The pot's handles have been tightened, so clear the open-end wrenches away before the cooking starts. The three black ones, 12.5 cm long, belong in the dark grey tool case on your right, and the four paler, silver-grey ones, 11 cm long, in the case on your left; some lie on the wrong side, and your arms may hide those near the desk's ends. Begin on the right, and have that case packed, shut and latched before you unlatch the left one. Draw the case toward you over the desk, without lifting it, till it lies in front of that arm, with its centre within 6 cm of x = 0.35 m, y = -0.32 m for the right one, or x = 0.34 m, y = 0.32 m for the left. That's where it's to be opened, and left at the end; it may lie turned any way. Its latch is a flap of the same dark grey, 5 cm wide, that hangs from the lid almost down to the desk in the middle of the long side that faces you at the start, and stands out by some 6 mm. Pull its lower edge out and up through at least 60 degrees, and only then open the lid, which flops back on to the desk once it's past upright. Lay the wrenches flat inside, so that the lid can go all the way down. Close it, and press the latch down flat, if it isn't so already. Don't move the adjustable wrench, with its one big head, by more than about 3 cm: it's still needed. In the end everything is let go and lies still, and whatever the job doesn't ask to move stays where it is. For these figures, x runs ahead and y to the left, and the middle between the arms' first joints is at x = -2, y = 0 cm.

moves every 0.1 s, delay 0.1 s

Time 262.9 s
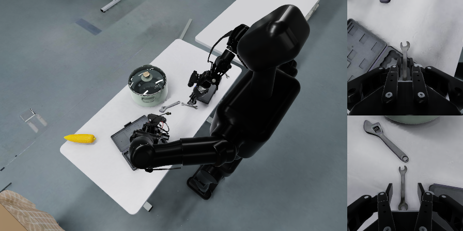C560 R522767432463592513466499406049e579661450 L477766375514591539595499468020e471659308

R499503497e486490490 L469500478500494500490
R497498500 L469500479500495500490
R497498499 L469501479500495500490
L469502479500494501490
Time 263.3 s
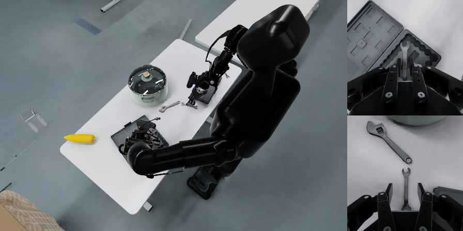C560 R521768431463592512466499406049e575659447 L464766367511591541597499475020e471659303

Re493494493 L473503480499494501490
Re491492492 L481511485499496500490
R498498500 L486519490
L495519494
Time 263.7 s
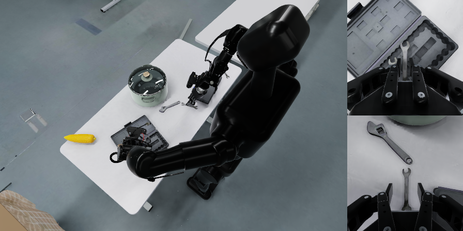C560 R521768431463592512467499406049e573658446 L453768361507591541598500482020e472660301

L500514498
L502507500500500500514
Re495496495 L501503500500500500514
Re495497496 L501501501501500500511
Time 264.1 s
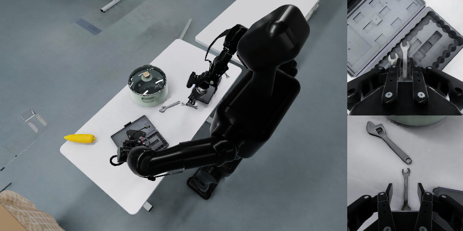C560 R521768431463592512466499406049e573658446 L453773360507591540598500482026e471664303

hold
hold
hold
hold
L500491500
